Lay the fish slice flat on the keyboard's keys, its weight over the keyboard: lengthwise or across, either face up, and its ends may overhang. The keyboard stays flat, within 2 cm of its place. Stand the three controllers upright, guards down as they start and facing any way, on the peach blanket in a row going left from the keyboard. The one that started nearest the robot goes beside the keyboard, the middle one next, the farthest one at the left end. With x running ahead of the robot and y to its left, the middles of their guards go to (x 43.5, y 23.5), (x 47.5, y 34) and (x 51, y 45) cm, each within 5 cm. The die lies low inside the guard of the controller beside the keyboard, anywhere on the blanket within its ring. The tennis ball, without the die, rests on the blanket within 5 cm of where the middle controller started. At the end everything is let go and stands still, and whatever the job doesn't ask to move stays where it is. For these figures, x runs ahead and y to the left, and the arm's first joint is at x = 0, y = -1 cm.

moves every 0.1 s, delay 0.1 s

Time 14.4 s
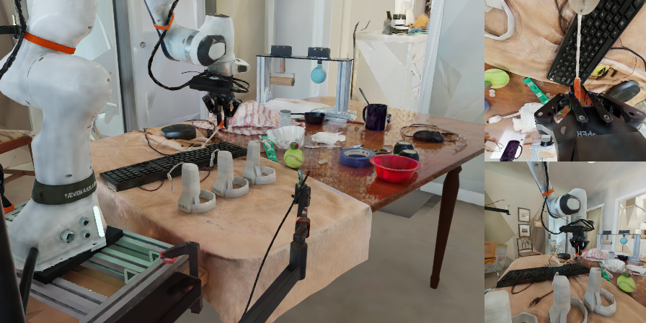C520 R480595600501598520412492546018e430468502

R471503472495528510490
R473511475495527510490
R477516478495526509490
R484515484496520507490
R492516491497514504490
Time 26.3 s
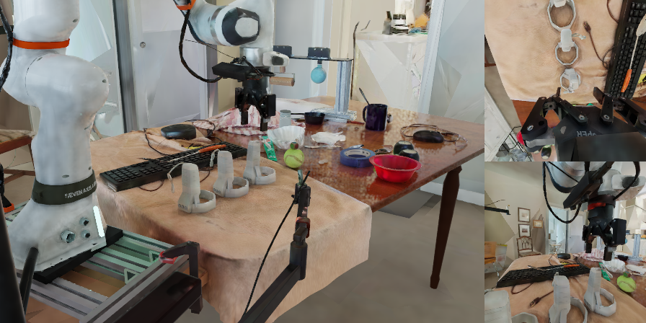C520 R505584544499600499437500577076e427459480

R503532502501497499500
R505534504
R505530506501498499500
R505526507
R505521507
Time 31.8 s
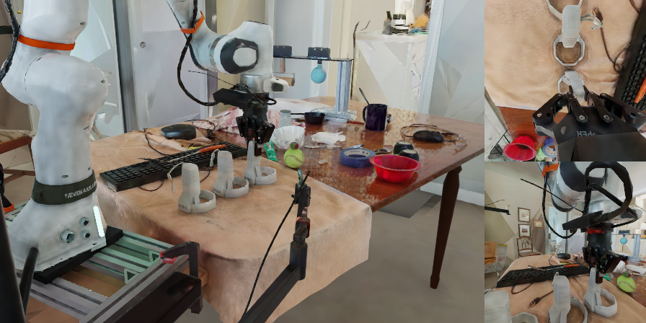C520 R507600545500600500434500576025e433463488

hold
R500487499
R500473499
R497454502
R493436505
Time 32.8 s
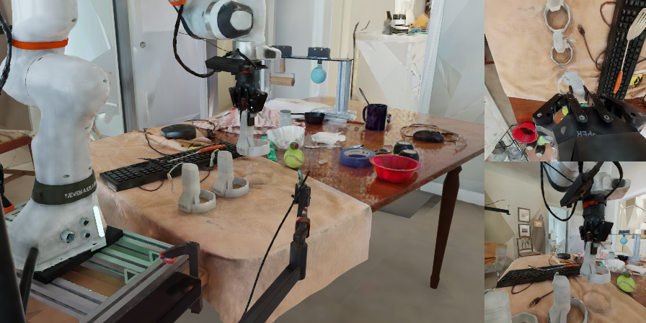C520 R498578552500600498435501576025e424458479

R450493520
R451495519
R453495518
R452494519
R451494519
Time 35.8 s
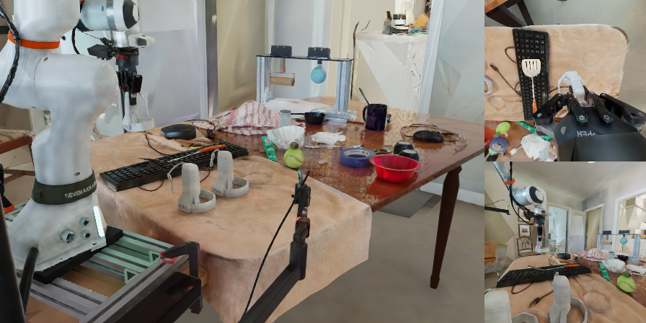C520 R405576601501600500435500576024e409460493

R455497527
R455498528
R456498527
R455498527
R454497528
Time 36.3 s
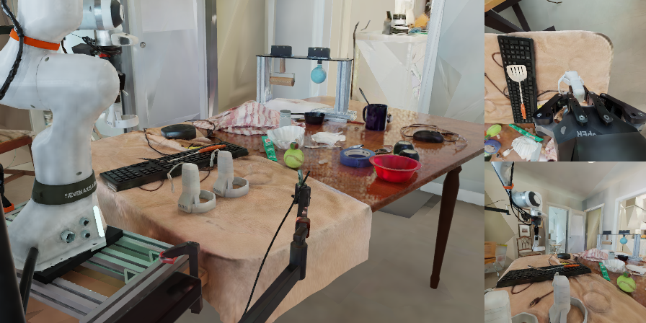C520 R391577610501600500435501576024e407464501

R455497527
R454499528
R453501528
R454503527
R456512526
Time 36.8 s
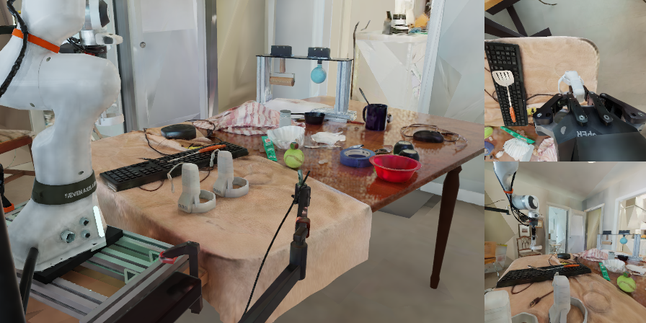C520 R376577618501600500435501576024e404469510

R458520525
R463524522
R472529517
R480530513
R485528511
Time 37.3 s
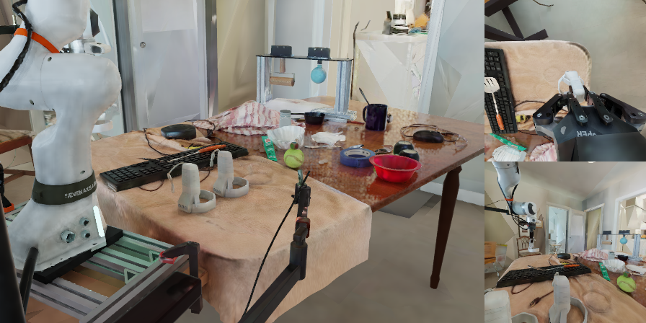C520 R366587623502600498435502576024e401476518

R488523509
R489516508502499502490
R490512507502499502490
R490508507502499502490
R491507506503499501490
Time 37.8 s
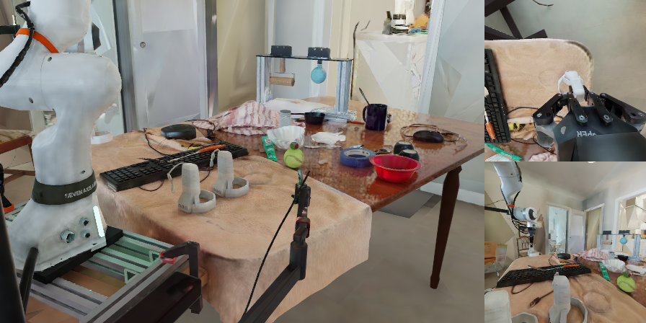C520 R365596624501600497435503576024e400481523

R491506506503499501490
R492506506503499501490
R492506505503499501490
R492505505
R492502504
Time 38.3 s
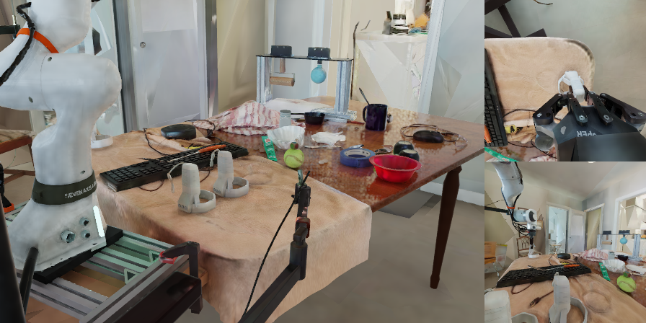C520 R365599625501600498435502576024e400482524

R492500504
R492500504
R492500504
R492500504
R492500504
R493501503
R495501501
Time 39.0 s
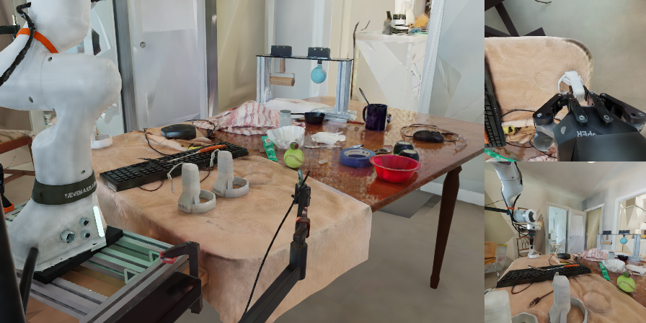C520 R363599626501600500434501575024e400482524

R497500499
R499500499
hold
hold
R499500499500500501526
R499500499500500501526
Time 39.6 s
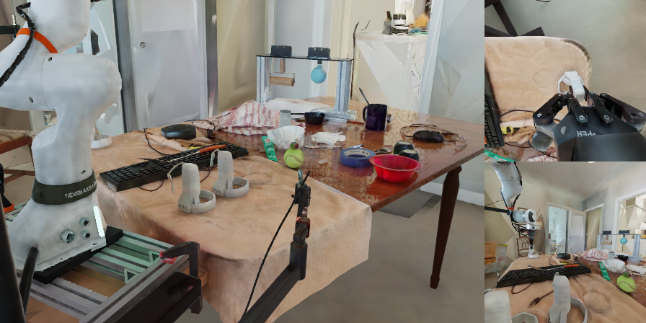C520 R363599626501600500434500575028e399483524

R499500499499500501526
R500499498499500501518
R500486498499500501509
R500473498
R507455495
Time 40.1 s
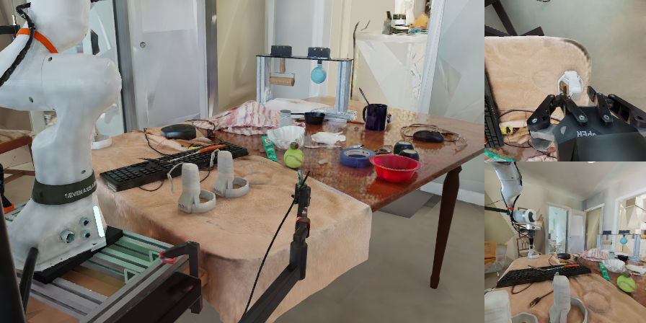C520 R363597627501600502434499575051e400481523

R514440491
R527446484
R537457480497499501500
R541473476497498502500
R545487472497498502500
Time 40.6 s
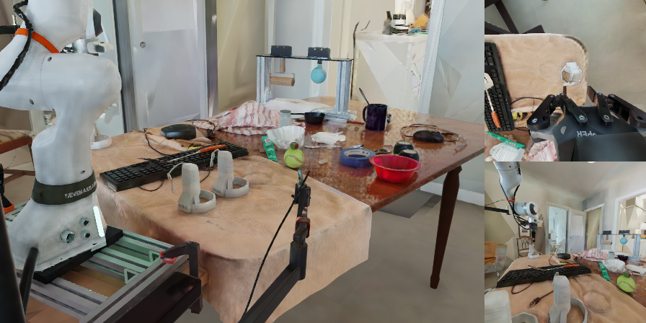C520 R372582628502600503435499576051e402476518

R546495470497498502500
R544497471497498502500
R543498472498498502500
R543498473499498502500
R541498473499498503500
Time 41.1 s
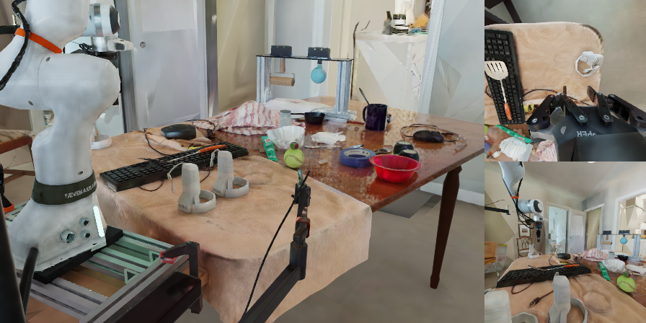C520 R389583622502600500435501576051e408471513

R542498473499498503500
R543498473500498503500
R541498474500498502500
R541498474500498502500
R541498474500498502500
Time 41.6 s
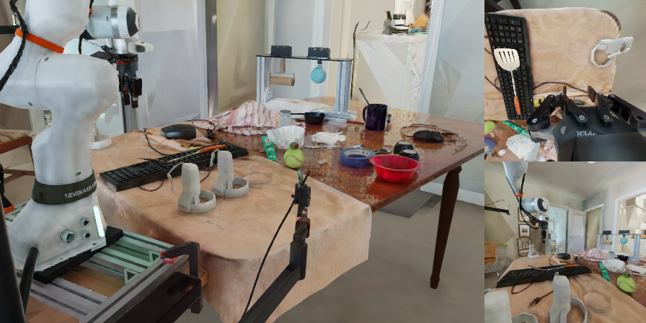C520 R407584617502600500435501576051e412469509

R539498475500498503500
R540498475500498503500
R541498475500498503500
R539498476500498502500
R539499476500498502500
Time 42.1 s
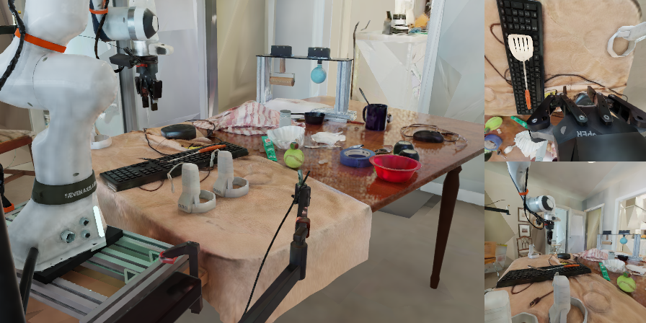C520 R424585612502600500435502576051e416467505

R539499477500497502500
R538499477500497503500
R539499477501498503500
R539499478501498503500
R537499478501498503500
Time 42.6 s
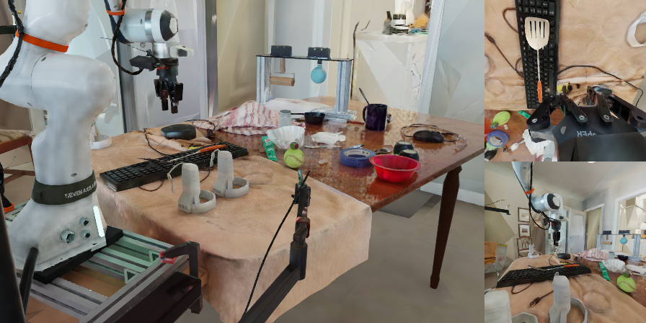C520 R443586607502600500435502576051e420466503

R537499478500498502500
R538499478500498502500
R537499480501498502500
R538499480501498503500
R538500480501498503500
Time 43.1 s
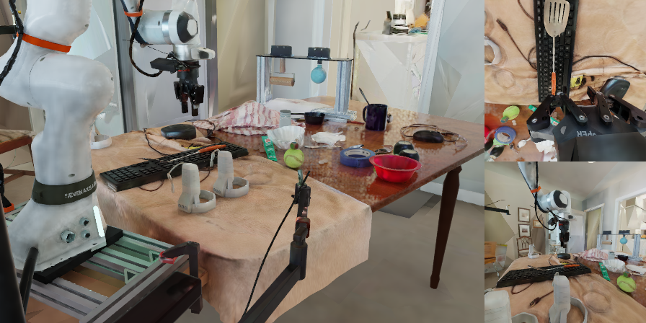C520 R459587602502600499435502576051e424466502

R537501481501498503500
R538502483501498503500
R538502484501498503500
R537503487501498503500
R539503489501498503500
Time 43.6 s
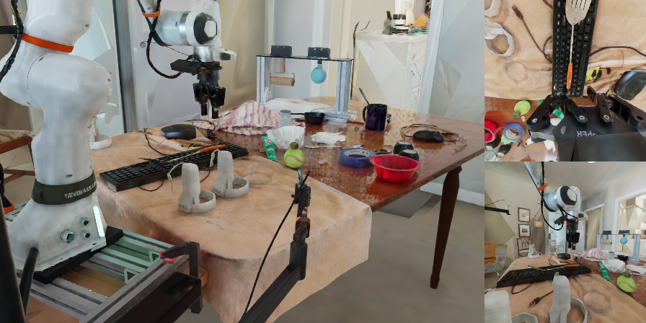C520 R475587595502600499435502576051e428467500

R541504490501497503500
R540504491501497503500
R542504491500498503500
R542504492500498503500
R540504492500498503500
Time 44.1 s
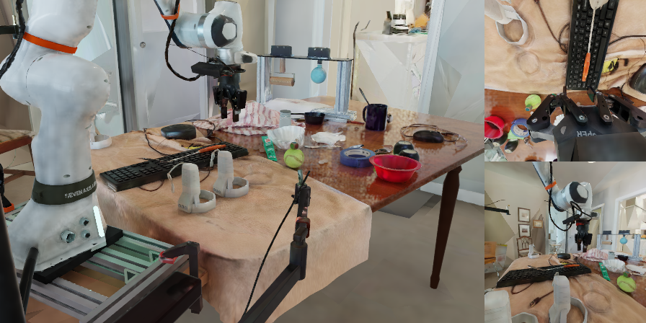C520 R492588590503600500434502575051e433469501

R541504491500498503500
R541504490500498504500
R540503490500498504500
R541503490500498504500
R541503490500498504500
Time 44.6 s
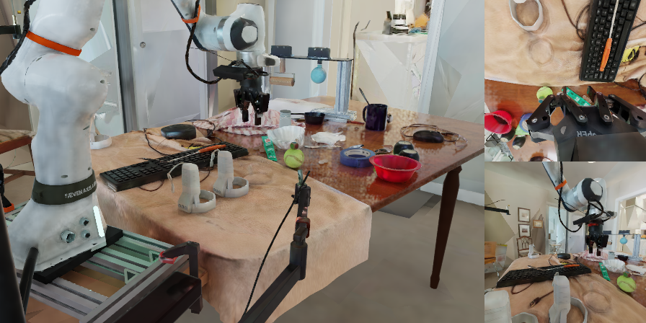C520 R509590586504600500434502575051e440472502

R540503491500498504500
R541503491500498504500
R541504491500498504500
R538504492500498505500
R527503496500498505500
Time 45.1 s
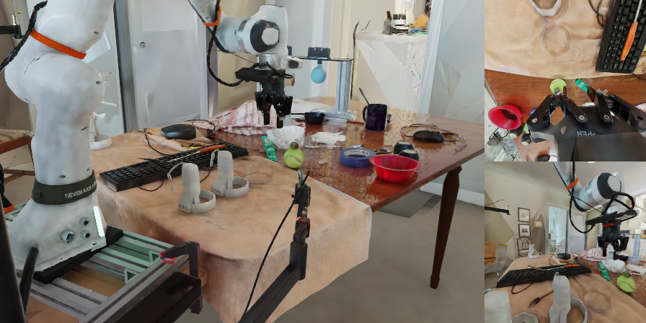C520 R525591581504600500434503575051e446477503

R523502497500498504500
R519501499501498504500
R517501498501498504500
R515501497501498504500
R513501497501498504500
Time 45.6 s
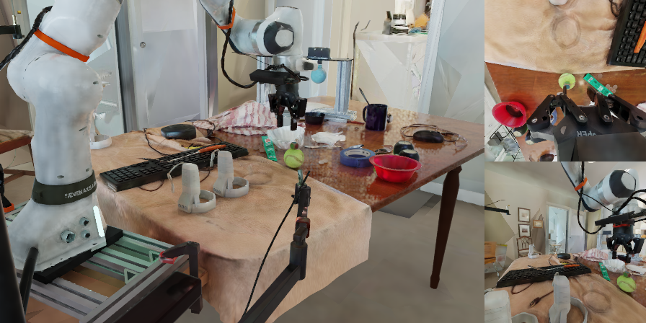C520 R534592579503600499434503575051e450481504

R510500498501498504500
R509500499501498504500
R508500499500499504500
R507500498500499504500
R506500498501499504500
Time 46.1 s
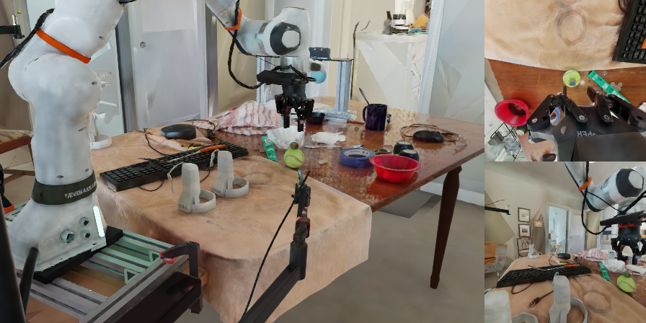C520 R539592578503600499434503575051e453483505

R504500499501498504500
R501499499501498504500
R499499500501498504500
R498499500501498504500
R498499500501498504500
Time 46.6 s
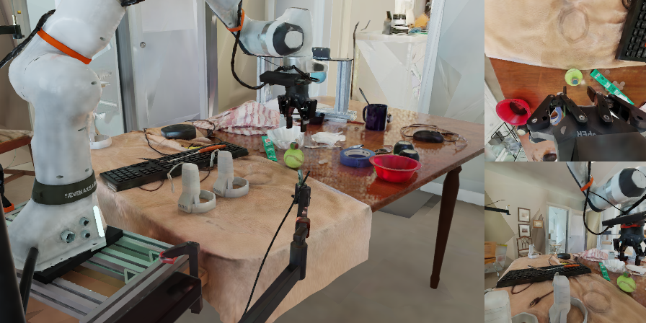C520 R540592578504600499434503575051e454484505

R497499500501498504500
R497499500501499504500
R497499500501499504500
R497499500501499504500
R497499500501499504500
R497499500501499504500
R499499500501499504500
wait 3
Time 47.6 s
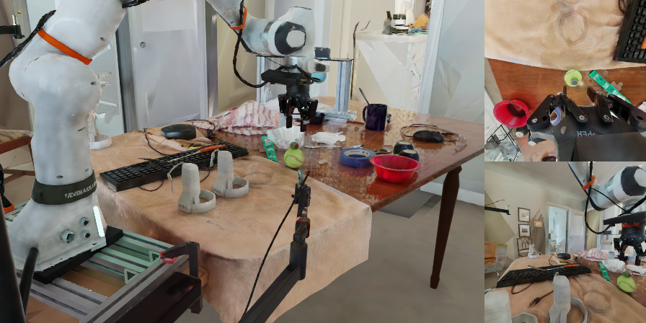C520 R540592578500600500433500574051e454485505

R498500502
R498500502
hold
hold
hold
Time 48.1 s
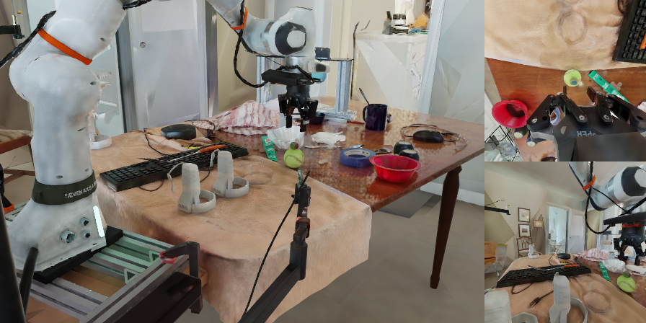C520 R539592578500600500433500574051e455485505

hold
R499510500
R499519500500502500500
R499522500
R500523501
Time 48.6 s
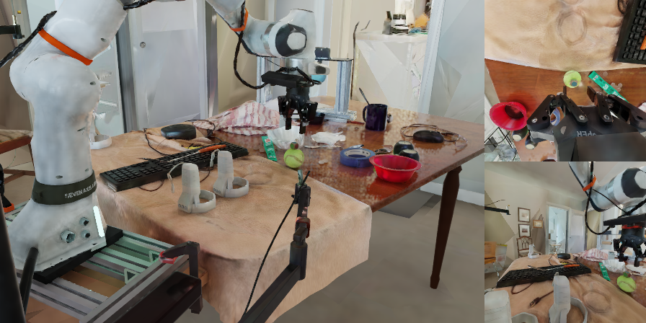C520 R539596578498600499433499574051e455486505

R501521502
R501518503501502498500
R501514503501502498500
R501512503501502498500
R501511502501502498500
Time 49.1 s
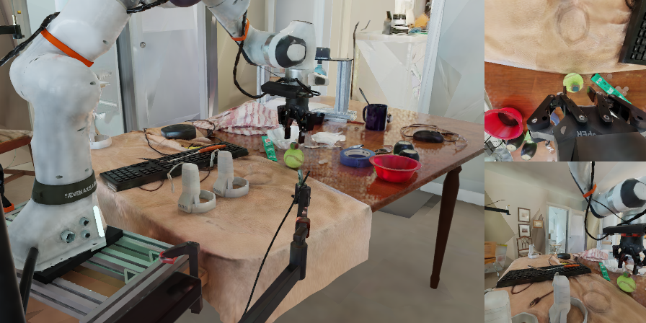C520 R538602578498600499433499574051e457489507

R501510502501503498500
R501511502501503498500
R501508502501503498500
R501505502501503497500
R501503502501502497500
